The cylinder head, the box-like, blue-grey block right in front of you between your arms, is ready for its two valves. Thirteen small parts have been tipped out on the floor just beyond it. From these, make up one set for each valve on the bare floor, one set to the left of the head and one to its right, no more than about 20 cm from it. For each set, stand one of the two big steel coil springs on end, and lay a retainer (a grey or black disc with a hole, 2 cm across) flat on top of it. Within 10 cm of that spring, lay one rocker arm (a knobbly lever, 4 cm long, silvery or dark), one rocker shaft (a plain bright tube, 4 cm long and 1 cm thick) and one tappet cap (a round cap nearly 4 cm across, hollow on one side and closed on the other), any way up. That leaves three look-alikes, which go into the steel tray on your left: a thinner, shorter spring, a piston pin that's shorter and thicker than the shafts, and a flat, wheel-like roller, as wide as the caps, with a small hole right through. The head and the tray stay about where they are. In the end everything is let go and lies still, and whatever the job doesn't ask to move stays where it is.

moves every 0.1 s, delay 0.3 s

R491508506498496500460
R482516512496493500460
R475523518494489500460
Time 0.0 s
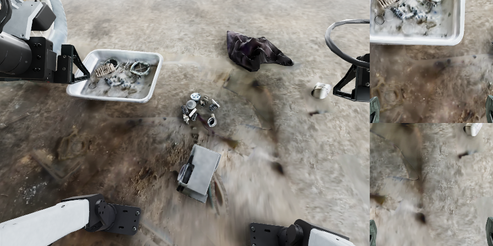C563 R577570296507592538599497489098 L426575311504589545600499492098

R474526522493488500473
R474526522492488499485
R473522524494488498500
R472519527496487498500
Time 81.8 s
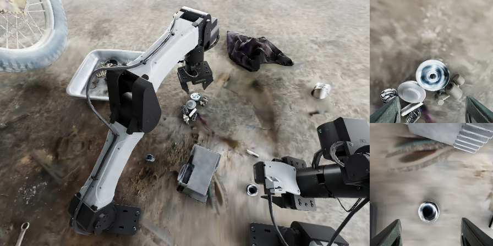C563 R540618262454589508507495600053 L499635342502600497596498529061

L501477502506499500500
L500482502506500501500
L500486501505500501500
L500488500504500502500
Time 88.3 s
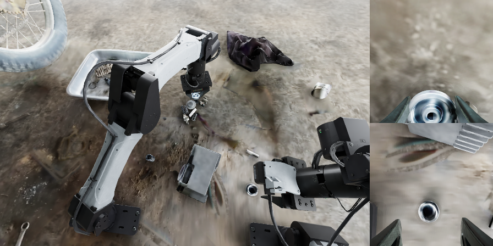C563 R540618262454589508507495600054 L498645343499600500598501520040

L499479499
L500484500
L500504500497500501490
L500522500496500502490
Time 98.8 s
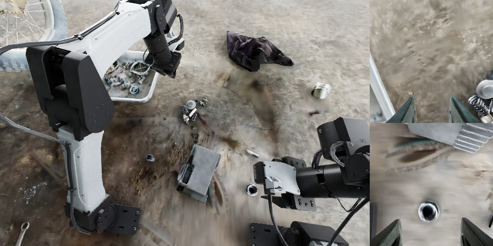C563 R540618262454589508507495600054 L475624354508598516591499459032

L543498485502502502500
L542498484502502501500
L541502486502501501500
L539505490503501500500
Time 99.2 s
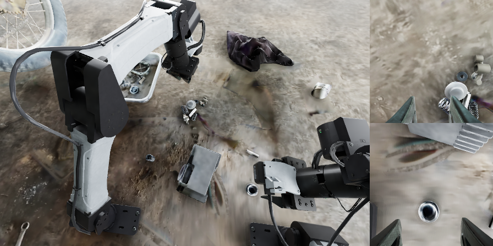C563 R540618262454589508507495600054 L489626349509599514589499454032

L531506493503500500500
L520510495502499501500
L512511496502499502500
L507514496501499503500
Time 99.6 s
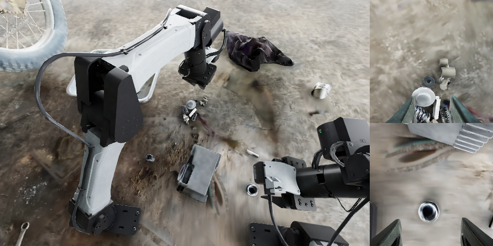C563 R540618262454589508507495600054 L501628344509599513586499450032

L504517492499499504500
L503515493499499504500
L503514494500499504500
L504513496500499503500
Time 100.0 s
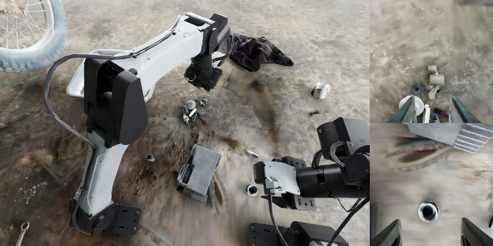C563 R540618262454589508507495600054 L505631343510599514586498449032

L504513496500500503500
L503513497
L503513496
L503511496
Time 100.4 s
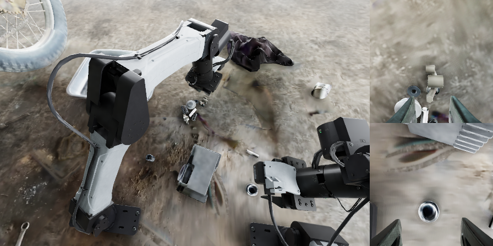C563 R540618262454589508507495600054 L505634342509599513586499449032

L503510496
L503508496
L503507496
L503505496
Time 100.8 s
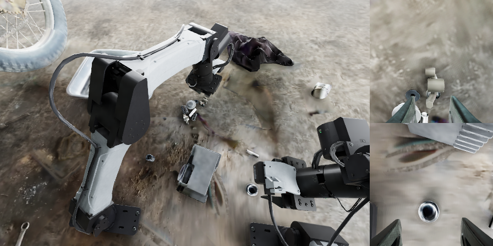C563 R540618262454589508507495600054 L505637342509599512586499449032

L503505497
L503505497
L503505497
L503504497
L501502498
hold
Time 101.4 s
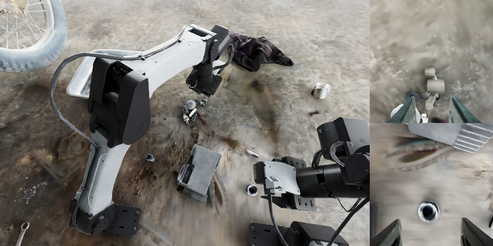C563 R540618262454589508507495600054 L505638342508599512586499449032

hold
hold
hold
hold
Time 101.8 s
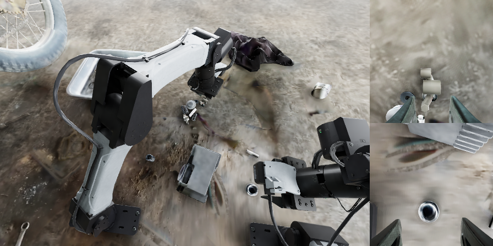C563 R540618262454589508507495600054 L505639341506599512586501449032

L500506501
L501512501500501499500
L500515499500502500500
L499512498
L499509498
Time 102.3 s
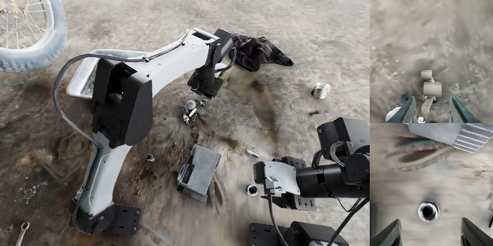C563 R540618262454589508507495600054 L506640341507599513586501449032

L500508499
L500509499
L500510499
L500510499
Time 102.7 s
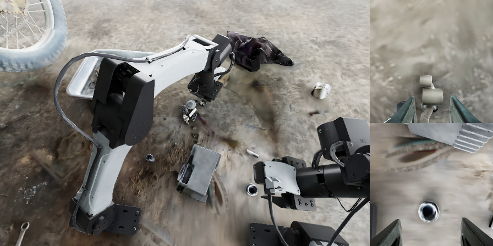C563 R540618262454589508507495600054 L506643341507599514586501449032

L500511499
L500509498
L500506499
L500503499
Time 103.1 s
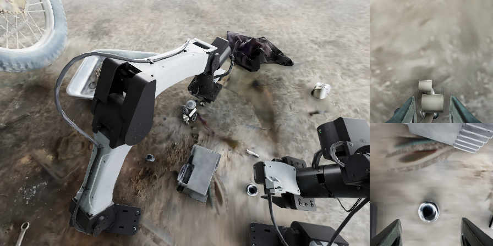C563 R540618262454589508507495600054 L506646341507599514586501449032

L500502499
L500502499
L500502499
L500502499
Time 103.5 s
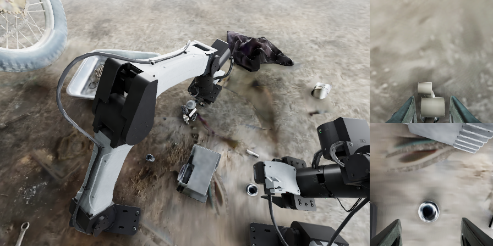C563 R540618262454589508507495600054 L506647341507599513586501449032

hold
hold
hold
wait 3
L501500500500500500474
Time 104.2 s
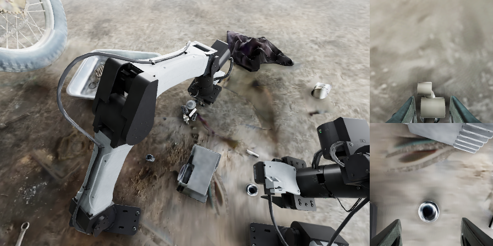C563 R540618262454589508507495600054 L505648341507599513585501448032

L501500500500500500474
L501500500500500499487
L501500500500500499487
L501500500500500500487
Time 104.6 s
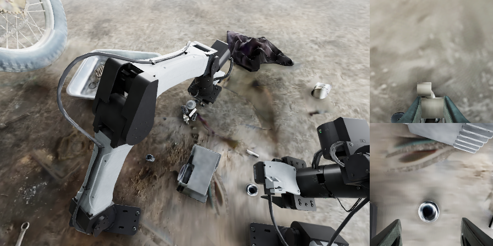C563 R540618262454589508507495600054 L505648341506599513585501448020

L502475503503500498490
L505450506505500495490
L506432506506500494490
L509415510509500492490
L510425512510500491490
L508448510509500493490
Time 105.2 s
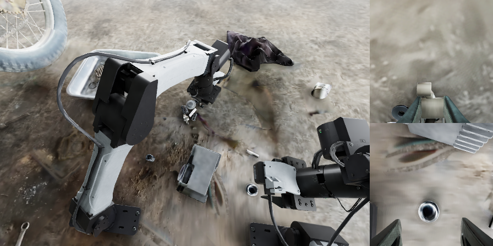C563 R540618262454589508507495600054 L504646339505599511585502448020

L504470505506500495490
L501483502503500498490
L501487501
L500490500501500499490
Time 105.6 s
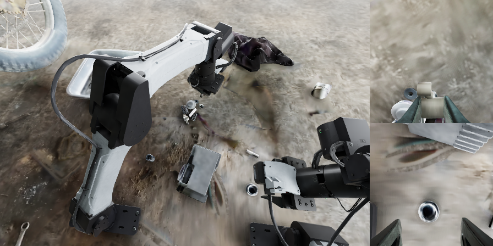C563 R540618262454589508507495600054 L506635342507599514585501448021

L500493499
L500493499
L500496499500500499490
L500498499500500500490
L500499499
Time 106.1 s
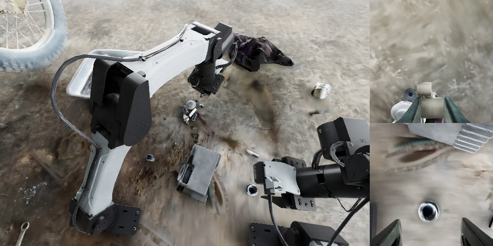C563 R540618262454589508507495600054 L506635342507599514585501448021

L499500499
hold
L500495500
L501493501
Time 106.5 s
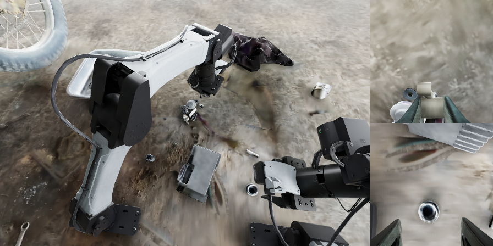C563 R540618262454589508507495600054 L505637341507599513585501448021

L502493501
L502493501
L501493501
L501493501
L501494501
L501494501
L501494501
L501494501
L501494501
L501494501
L501494501
L501494501
L501495501
L501495501
L501495501
L501497501
hold
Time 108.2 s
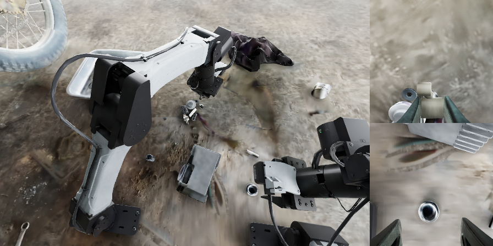C563 R540618262454589508507495600054 L505637341506599513585501448021

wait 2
L494488492501501499490
L488477484503501497490
L479479472501502498490
L475489465499503500490
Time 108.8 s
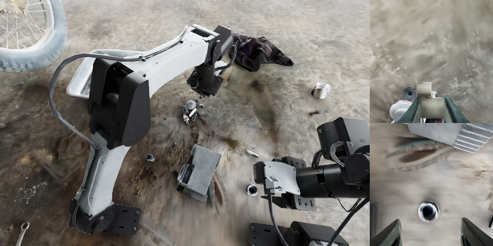C563 R540618262454589508507495600054 L505636341507599513585501448021

L474505464496503502490
L473516461494504504490
L472517460494504504490
L473513461494504504490
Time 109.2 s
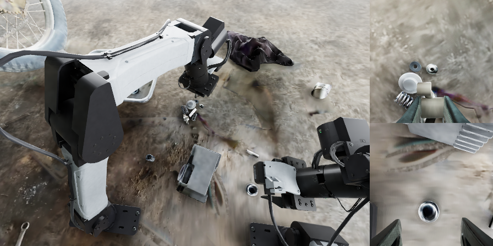C563 R540618262454589508507495600054 L500626334511598519585501447021

L473508462495504503490
L473508462495504502490
L473510462495504503490
L473512461495503503490
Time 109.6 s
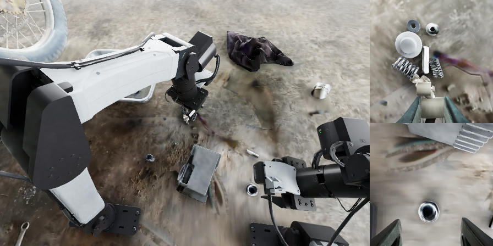C563 R540618262454589508507495600054 L491627322509599515583501444021

L473513461494503504490
L471513459493503505490
L478512469494503504490
L477512467494503504490
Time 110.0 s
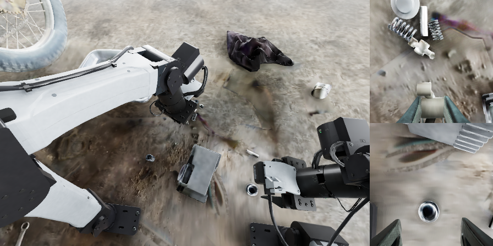C563 R540618262454589508507495600054 L483626311508599513581501441021

L474513464493503504490
L471513459493503505490
L470512458493504505490
L470512458493504505490
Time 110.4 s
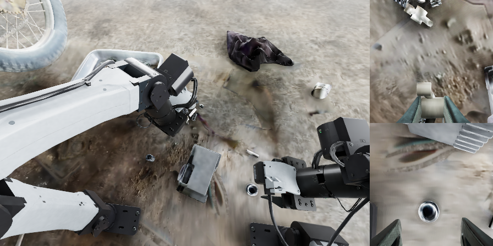C563 R540618262454589508507495600054 L476626302507599512579501439021

L470512459493503505490
L470514459493503505490
L470515459493503505490
L471516459493504505490
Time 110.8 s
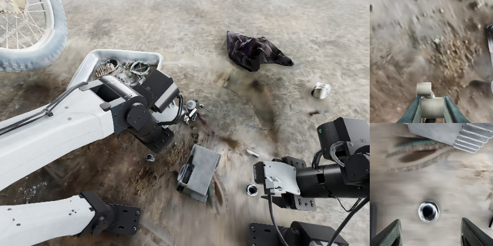C563 R540618262454589508507495600054 L468625290506599509577501437021

L477529467494504504490
L482539475494504504490
L486542479494503505490
L489538483493502506490
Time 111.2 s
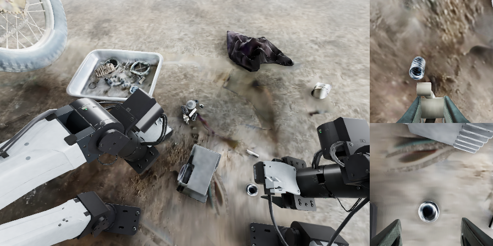C563 R540618262454589508507495600054 L460626279505600508575502434021

L491533487493501506490
L491529489492501506490
L490529488491501507490
L490526488491501507490
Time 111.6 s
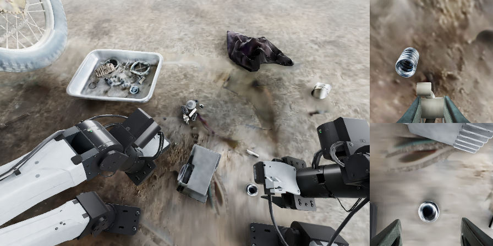C563 R540618262454589508507495600054 L457635275505600508573502432021

L490524488492500507490
L490521489492500506490
L490521489493500506490
L490521489493500505490
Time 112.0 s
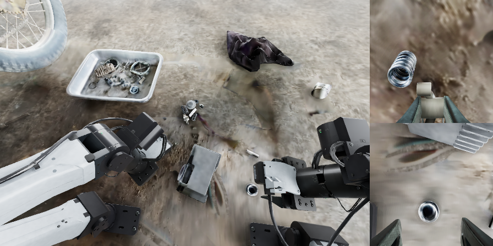C563 R540618262454589508507495600054 L457639275503600506573502431021

L490522488493500505490
L490520488493500505490
L490517488493500505490
L490515489493500505490
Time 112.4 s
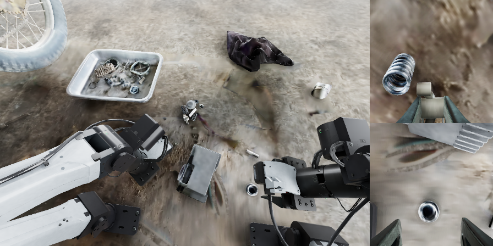C563 R540618262454589508507495600054 L457642275503600505572502431021

L490515489493500505490
L490515489493499505490
L491514489494499505490
L493510491495499504490
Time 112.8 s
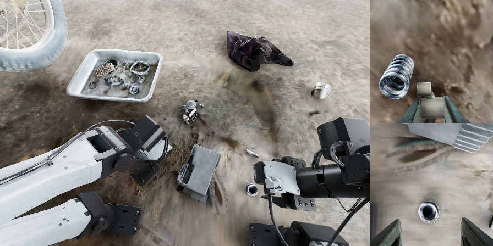C563 R540618262454589508507495600054 L457643275502600505572502431021

L496505496497499502518
L498503498498499501518
L499502498499499500513
L499501498
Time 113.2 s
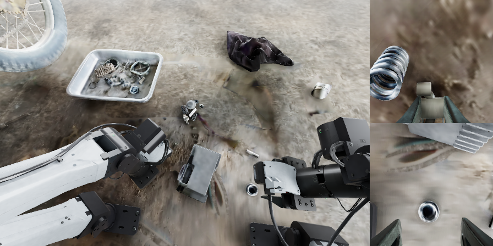C563 R540618262454589508507495600054 L455646272499600500572501431023

hold
hold
hold
hold
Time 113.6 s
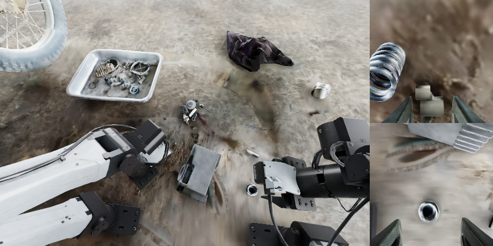C563 R540618262454589508507495600054 L454646271498600499572500431037

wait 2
L504479505503500498500
L508459509506500495500
L515448520506504496508
L522446529504508497508
L524464534502512500496
L525480538502514500495
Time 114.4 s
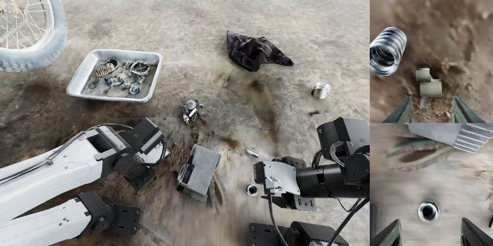C563 R540618262454589508507495600054 L454640271498600498572500430039

L526489539503515499500
L521491532503513499500
L522491534503513499500
L524492537503514499500
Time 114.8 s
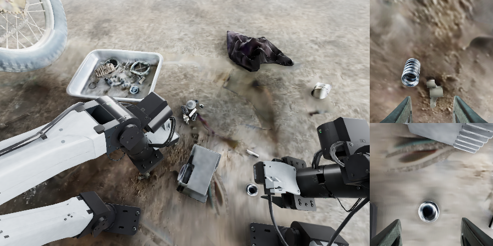C563 R540618262454589508507495600054 L461630281499600500565500424039

L527493542503515499500
L527494542502517500500
L528494543501518500500
L524494538501517501500
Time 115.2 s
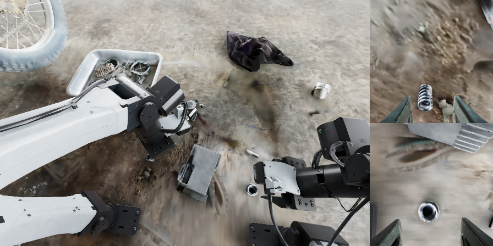C563 R540618262454589508507495600054 L468629291499600500555501417039

L523494537501517501500
L523494537501517500500
L524495540502517500500
L524496539501517500500
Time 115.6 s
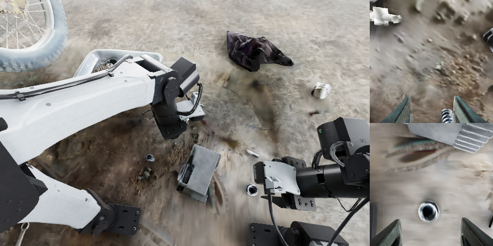C563 R540618262454589508507495600054 L477629304500600501542501409039

L525496540501517500500
L525497539502517500500
L525497539502517500500
L524497539501517500500
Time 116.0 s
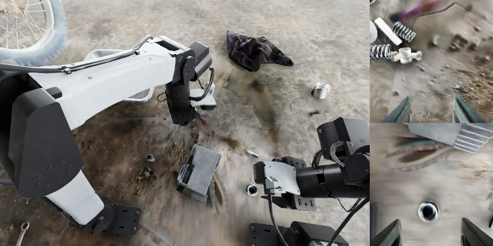C563 R540618262454589508507495600054 L486628316500600501527501404039

L524498539501517500500
L523505539501517500500
L522510537501517500500
L515510527501513500500
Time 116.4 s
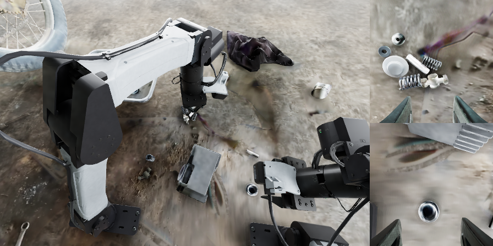C563 R540618262454589508507495600054 L495627328500600502512502401039

L510514521502511500500
L508514517502509499500
L505512514502507499500
L502515510501505500500
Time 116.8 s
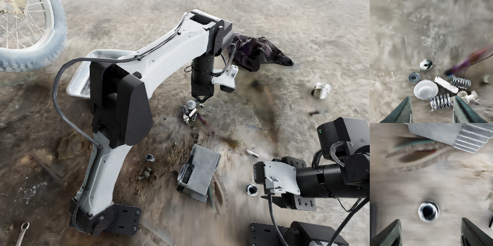C563 R540618262454589508507495600054 L502630338500600502498502400039

L498515505499503501500
L495517501498502503500
L494520499497502503500
L494521499496502503500
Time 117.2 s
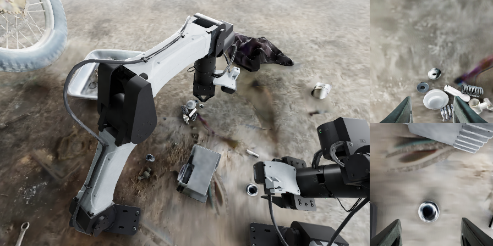C563 R540618262454589508507495600054 L504632341502600504492504400039

L494517500497502503500
L495514501498501502500
L496512502
L496514502
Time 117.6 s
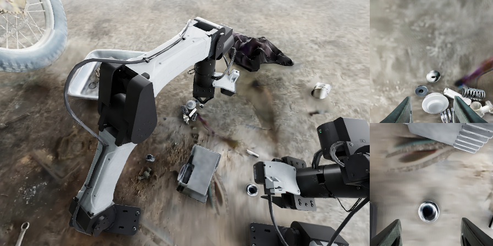C563 R540618262454589508507495600054 L504634341501600503491503400039

L496516502
L495517501498501502500
L494515500497501503500
L495511501498501502500
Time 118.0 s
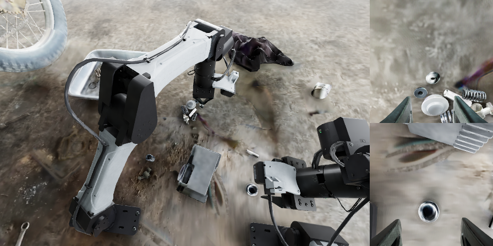C563 R540618262454589508507495600054 L504636341501600503491503400039

L496511502
L496510502
L496510502
L496509501
L498505501
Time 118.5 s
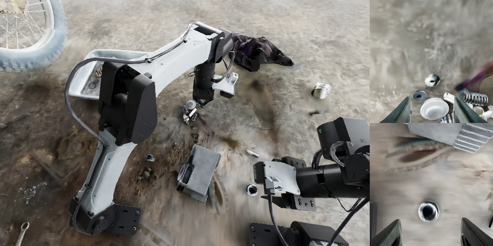C563 R540618262454589508507495600054 L504637341500600502490502400039

hold
hold
hold
L500507500
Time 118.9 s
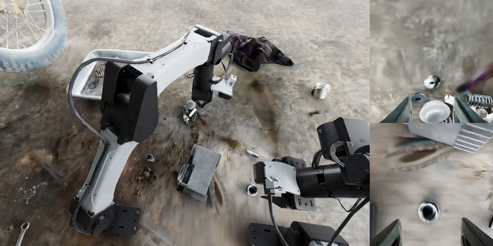C563 R540618262454589508507495600054 L503640341499600501490501401039

L500512500
L498515498
L498511498
L498509498
L499509499
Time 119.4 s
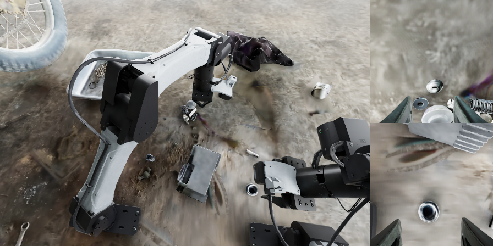C563 R540618262454589508507495600054 L503642341500600502490502401039

L498510498
L498509498
L498508498
L499508499
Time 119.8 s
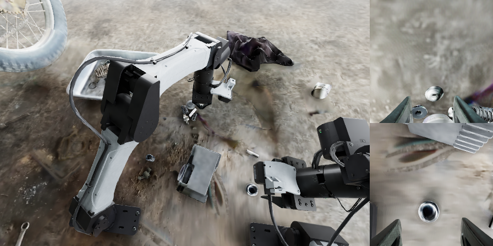C563 R540618262454589508507495600054 L503645341500600502490502401039

L499506499
L498505498
L498504498
L498502498
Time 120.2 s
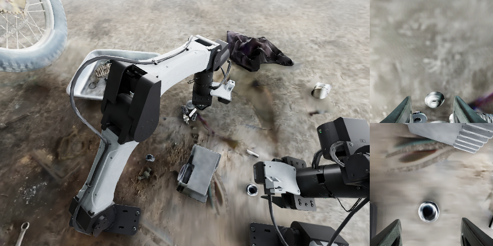C563 R540618262454589508507495600054 L503647341500600502490502401039

L499501499
hold
hold
hold
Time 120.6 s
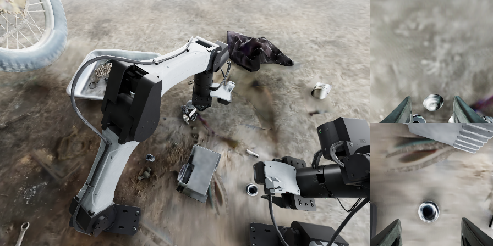C563 R540618262454589508507495600054 L503647341499600501490501401039

L499500500500500500470
L499500500500500500470
L500500500500500500487
L500500500500500500493
L500499500500500500493
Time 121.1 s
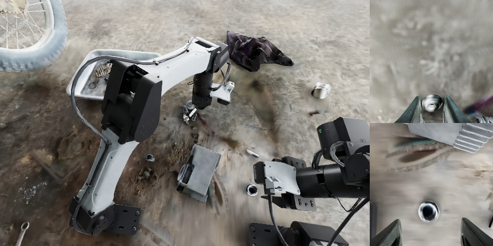C563 R540618262454589508507495600054 L503648341499600501490501401020

L500500500500500500493
L502477504503500498490
L505455507506500495490
L506446508507500495490
L507438509508500494490
L506448508506500495490
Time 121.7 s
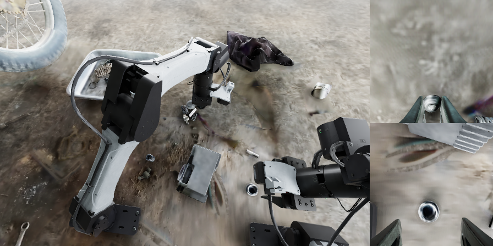C563 R540618262454589508507495600054 L502647340498600500490500401017

L505460507505500497490
L505472506504500497490
L503483505503500498490
L501491502
